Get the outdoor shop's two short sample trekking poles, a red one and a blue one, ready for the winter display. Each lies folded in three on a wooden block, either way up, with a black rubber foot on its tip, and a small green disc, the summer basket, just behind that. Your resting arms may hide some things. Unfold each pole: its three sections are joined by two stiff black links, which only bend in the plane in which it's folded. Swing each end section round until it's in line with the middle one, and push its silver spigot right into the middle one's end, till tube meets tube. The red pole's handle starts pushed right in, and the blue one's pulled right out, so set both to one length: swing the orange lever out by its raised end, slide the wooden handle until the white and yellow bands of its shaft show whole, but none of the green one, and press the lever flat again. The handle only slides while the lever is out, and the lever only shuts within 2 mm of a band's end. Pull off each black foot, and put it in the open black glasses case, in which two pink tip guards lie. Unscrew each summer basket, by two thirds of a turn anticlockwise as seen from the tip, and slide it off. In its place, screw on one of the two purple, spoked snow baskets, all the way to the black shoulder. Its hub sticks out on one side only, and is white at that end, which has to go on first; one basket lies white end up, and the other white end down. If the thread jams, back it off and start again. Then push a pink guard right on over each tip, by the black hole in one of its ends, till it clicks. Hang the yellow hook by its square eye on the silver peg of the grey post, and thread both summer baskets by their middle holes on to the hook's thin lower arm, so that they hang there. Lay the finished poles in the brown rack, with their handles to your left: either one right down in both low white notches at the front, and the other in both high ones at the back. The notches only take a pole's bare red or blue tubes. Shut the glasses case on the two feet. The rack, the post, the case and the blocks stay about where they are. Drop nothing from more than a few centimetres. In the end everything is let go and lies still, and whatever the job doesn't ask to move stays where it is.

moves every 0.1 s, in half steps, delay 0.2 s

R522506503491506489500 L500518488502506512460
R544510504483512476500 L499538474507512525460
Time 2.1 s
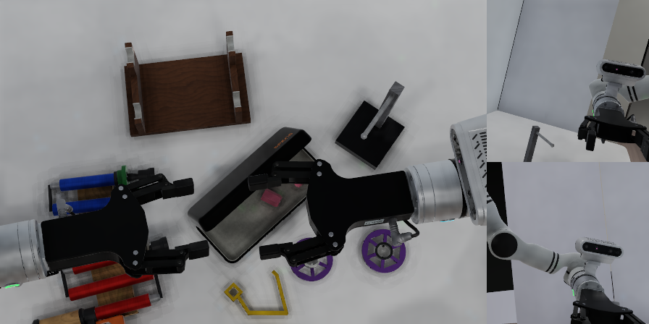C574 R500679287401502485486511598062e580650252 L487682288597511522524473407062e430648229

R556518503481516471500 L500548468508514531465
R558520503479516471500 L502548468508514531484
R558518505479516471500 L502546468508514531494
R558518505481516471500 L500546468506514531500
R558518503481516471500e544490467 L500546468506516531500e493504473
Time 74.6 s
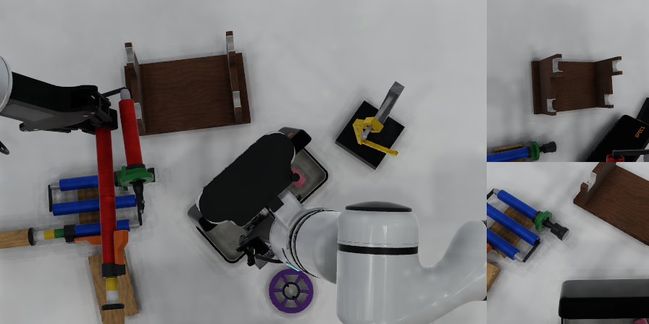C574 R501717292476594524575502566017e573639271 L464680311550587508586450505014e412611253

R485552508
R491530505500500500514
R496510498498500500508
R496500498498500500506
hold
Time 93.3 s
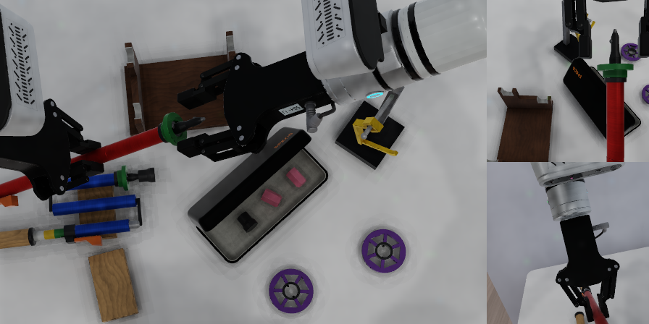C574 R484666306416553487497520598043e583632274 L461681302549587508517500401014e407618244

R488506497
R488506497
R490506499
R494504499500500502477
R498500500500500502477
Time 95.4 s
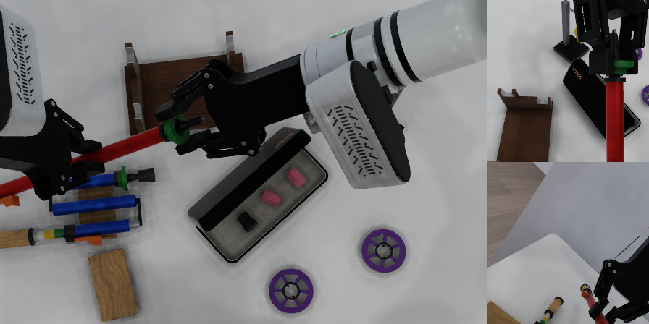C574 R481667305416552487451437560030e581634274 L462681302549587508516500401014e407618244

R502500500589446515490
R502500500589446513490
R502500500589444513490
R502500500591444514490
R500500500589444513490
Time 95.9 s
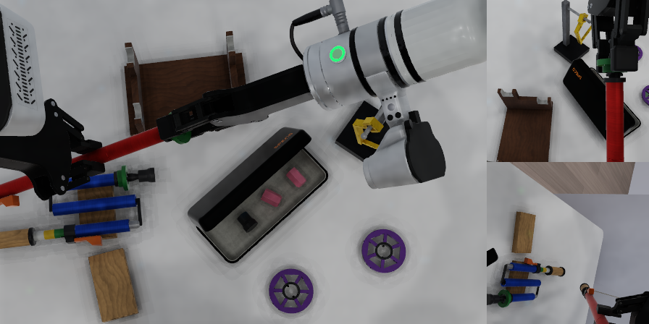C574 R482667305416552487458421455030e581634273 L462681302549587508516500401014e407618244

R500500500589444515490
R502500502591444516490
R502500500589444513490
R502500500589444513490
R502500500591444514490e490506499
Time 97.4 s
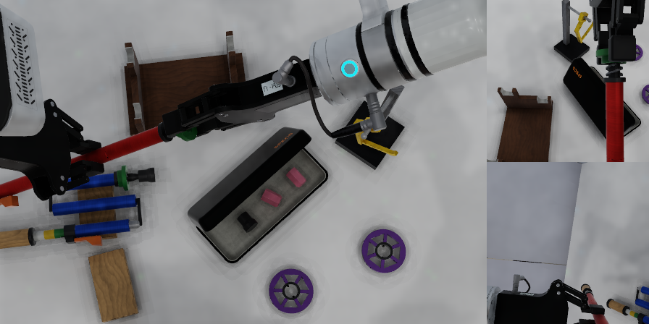C574 R483666306416552486547583529030e580635273 L461681302549587508517500401014e407618244

R512496503
R512494502
R508498499
hold
hold
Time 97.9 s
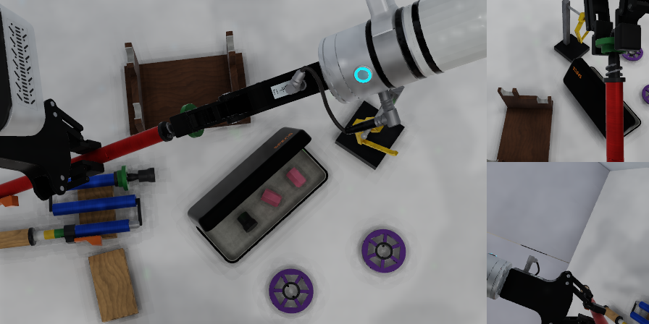C574 R485665306416552487542579544030e581634273 L461681302549587508517500401014e407618244

hold
R532482504
R563462510
R579464514504500499490
R576480508508500497490
R564488504508502497490
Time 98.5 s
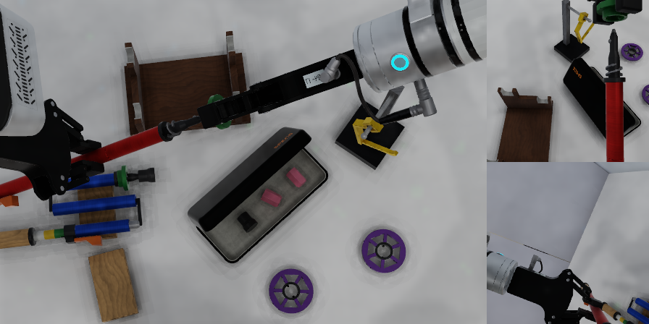C574 R495659307416552487542579545030e587632272 L461681302549587508517500401014e407618244

R561510500515502494490
R561532496525502493490
R555536497521504493490
R555536499521504495490
R559536497525504493490
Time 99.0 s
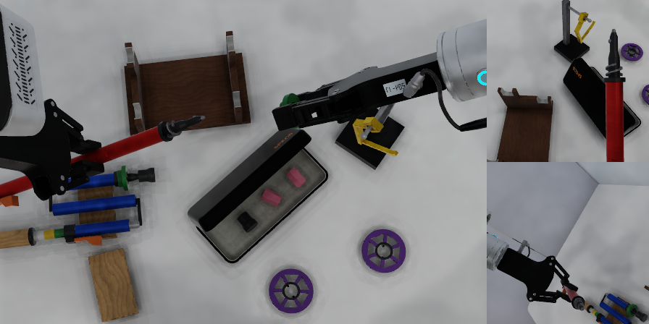C574 R508661307418557495545570555030e596633266 L461681302549587508517500401014e407618244

R555536497521506493490
R555536497521504495490
R559538497525504493490
R553534497521504495490
R551534494521504495490
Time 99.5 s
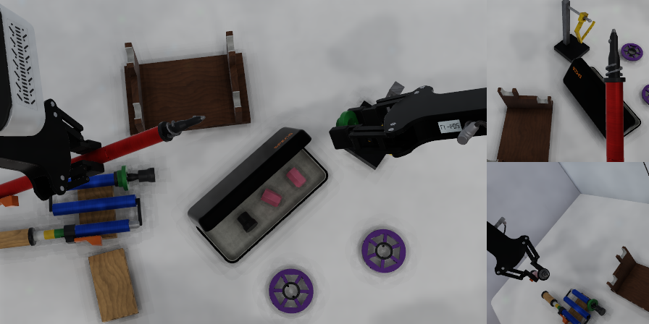C574 R524670306422561511550552569030e605638251 L461681302549587508517500401014e407618244

R559538495525504493490
R553534495521504495490
R553534497519506494490
R557536495525504495490
R551534494521504495490
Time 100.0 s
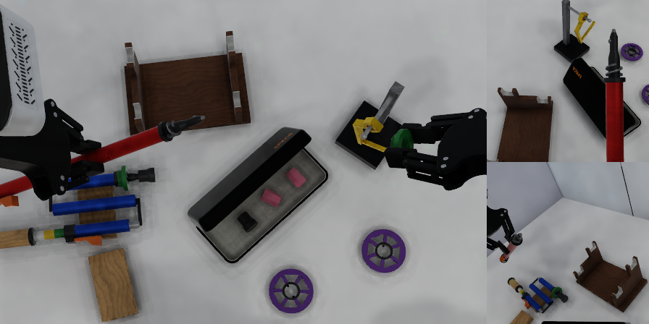C574 R536677304425561523553536577030e608641235 L461681302549587508517500401014e407618244

R547538494519506496490
R551546498525506495490
R543542497519506496490
R518548502517506496490
R503558506519504496490
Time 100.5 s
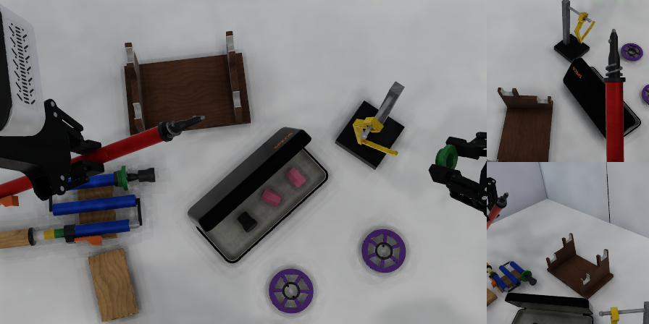C574 R548687303429559538556516581030e605645220 L461681302549587508517500401014e407618244

R498566504517504496490
R499540504510504499490e464518485
R489526509
R482524514502502500490
R478522515
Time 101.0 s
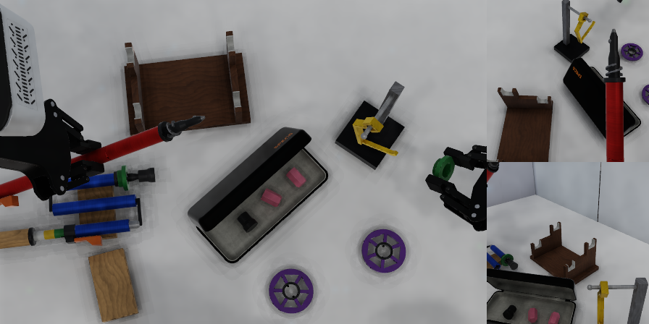C574 R550699304431555547559503581030e596649213 L461681302549587508517500401014e407618244

R482518512502500500490
R487516510
R489514509502500498490
R489510507
R489510507
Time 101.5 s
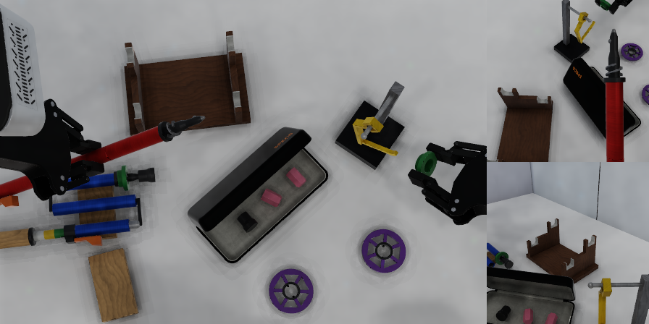C574 R546703307432555548559502581030e593651215 L461681302549587508517500401014e407618244

R491510507e507498505
R491512507502500500490e510496503
R497506506
R499502504
hold
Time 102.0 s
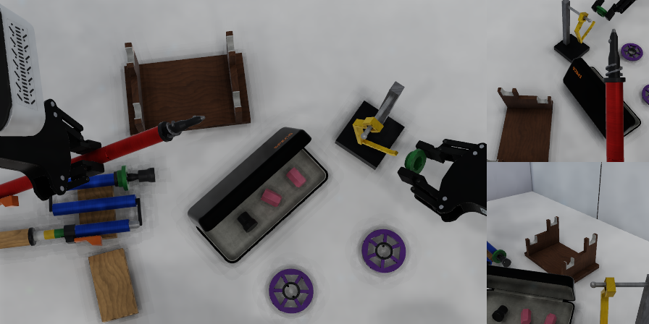C574 R544706308432554549559500581030e593651216 L461681302549587508517500401014e407618244

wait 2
R491508509
R480516514
R474518515
R476518515
R478518515
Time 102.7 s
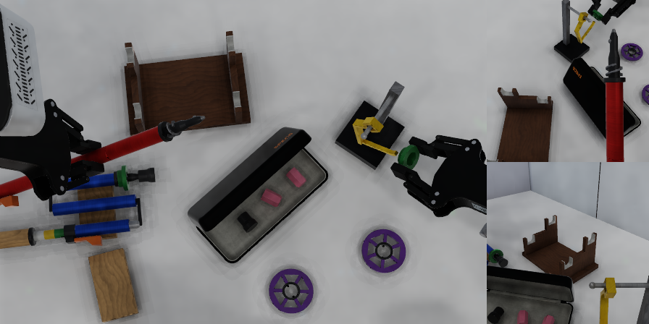C574 R542708310432554549559500581030e592652217 L461681302549587508517500401014e407618244

R476520515e502502518
R476520515e504500519
R482518516
R489510511502500500514
R492502503500498500512
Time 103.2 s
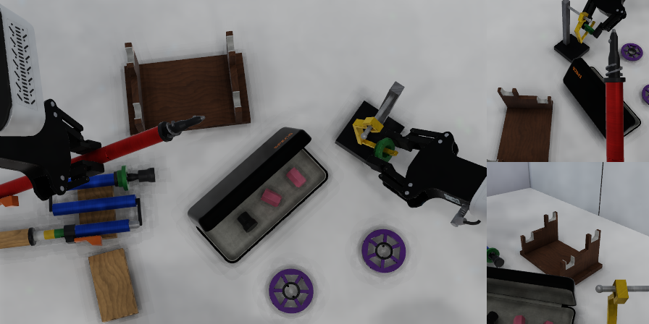C574 R536713314432554549559500581030e591653221 L461681302549587508517500401014e407618244

R498500500500500500509
hold
hold
hold
R518486486
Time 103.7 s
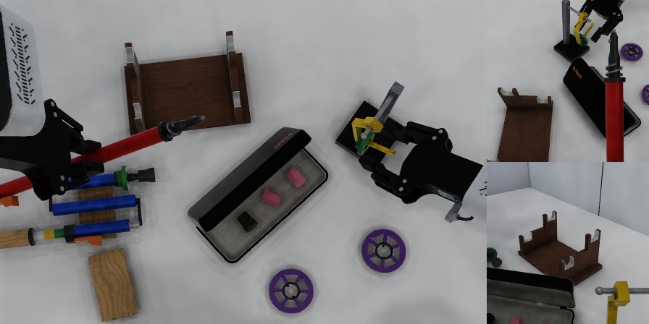C574 R536714315432554549559500581041e591653222 L461681302549587508517500401014e407618244

R538472473
R551466464
R551466464
R533468466490500487521
R518470470479500473521
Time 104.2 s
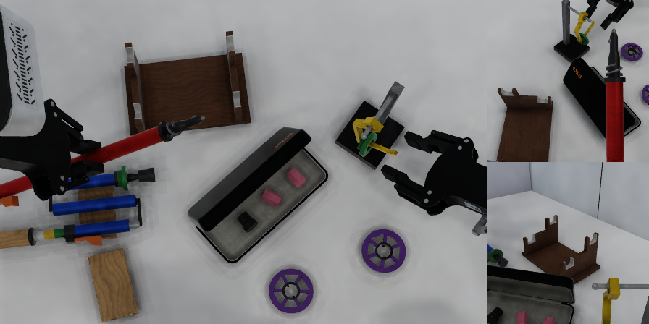C574 R543707309432554550558499581041e596650218 L461681302549587508517500401014e407618244

R508470471480496465514e556466521
R512474471480496463500
R500478470480496463500
R490484468480496465500
R468498464482494469500
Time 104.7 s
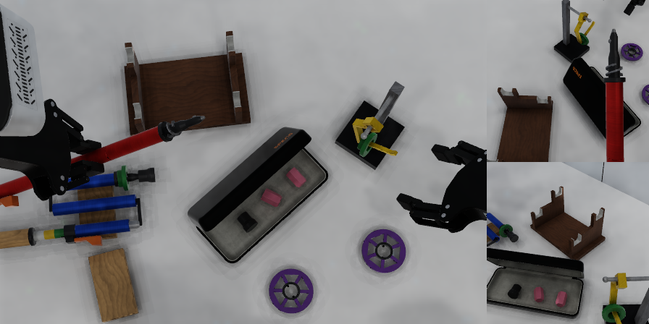C574 R545700301447576538560502580061e604645220 L461681302549587508517500401014e407618244

R454510464483496472500
R452510468487496478500
R447510471488496480500
R444516465487498478500
R438516464487496478500
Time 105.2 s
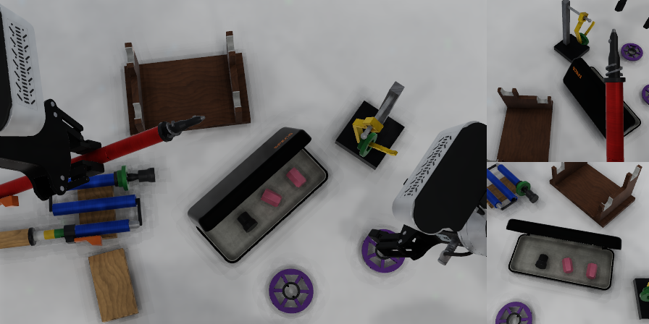C574 R537701292467592523559501580061e598647240 L461681302549587508517500401014e407618244

R440516464486496480500e418500572
R440516462486498480500e419490570
R448514467488498480500
R464508479494496487500
R470506482493498491500e461480537
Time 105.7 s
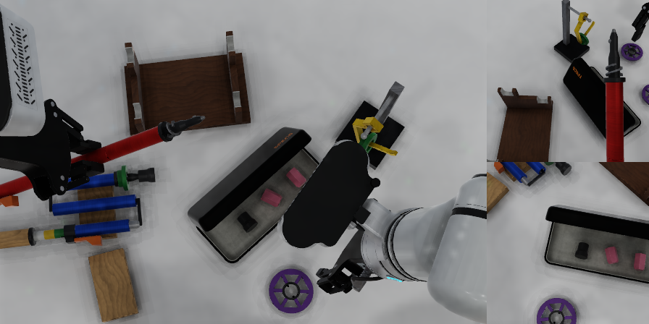C574 R523706282485598511560500580061e580648257 L461681302549587508517500401014e407618244

R474508481491500489500e464474542
R472506484493496489500
R475506487495498491500
R482504486495500493500e479478526
R487504488e488474531
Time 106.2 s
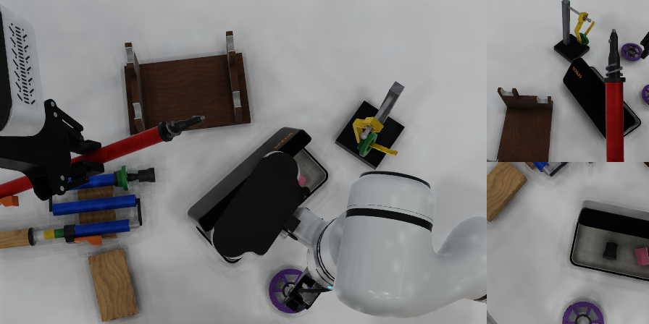C574 R515709277495600504559500581061e568644266 L461681302549587508517500401014e407618244

R490502497499498496500
R490502497
R487502492497500496500
R489504491497500496500e483480520
R493502493e491476523
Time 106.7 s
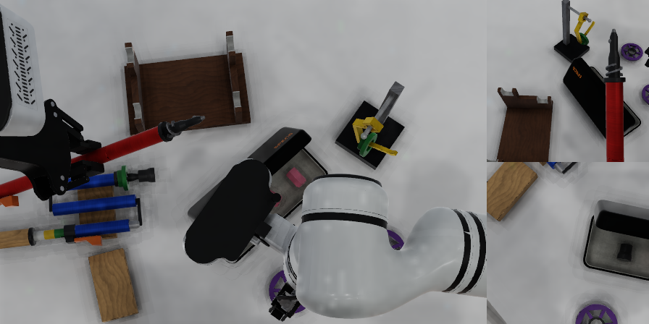C574 R513710275498600501559500581061e564641270 L461681302549587508517500401014e407618244

hold
hold
hold
hold
R500530500
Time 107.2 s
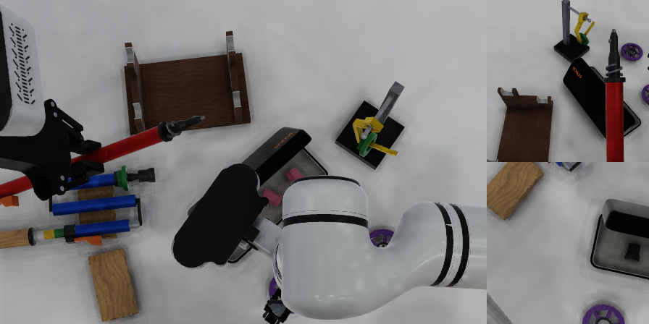C574 R511710274500600500558500581061e562638272 L461681302549587508517500401014e407618244

R500554500
R500554498
R498542498e503496504
R498536498e503490508
R499528504
R500522502
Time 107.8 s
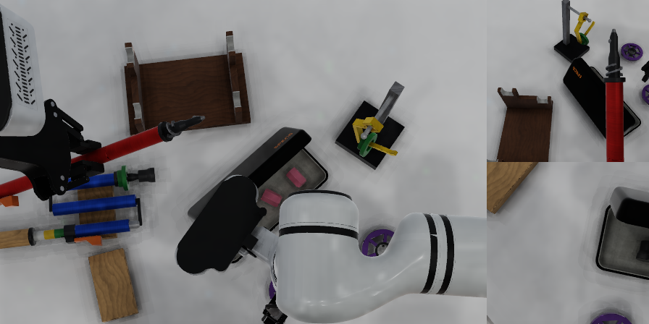C574 R511721274500600500559500581061e563640271 L461681302549587508517500401014e407618244

R500520498
R500514498
R500512498e497488510
R500514498e496486514
R500512502
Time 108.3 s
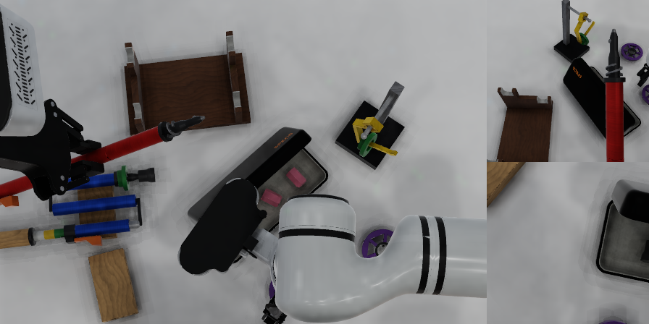C574 R511726274500600500559500581061e563639271 L461681302549587508517500401014e407618244

R500512502
R498510500
R498506500498500500479
R500502498498500500479e497494506
R498500498500500500485
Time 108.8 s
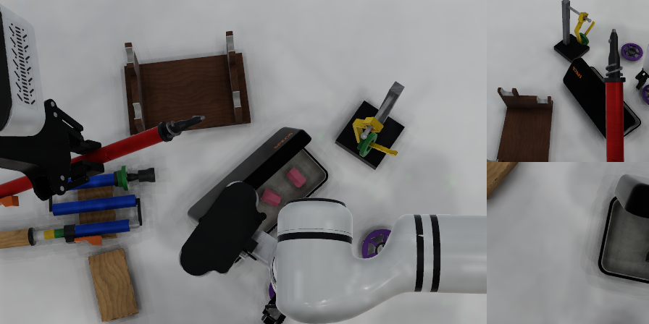C574 R512729275500600500559500581055e563638272 L461681302549587508517500401014e407618244

R500498500500498500489
R498498500500498500489
R500500500500500500489
hold
hold
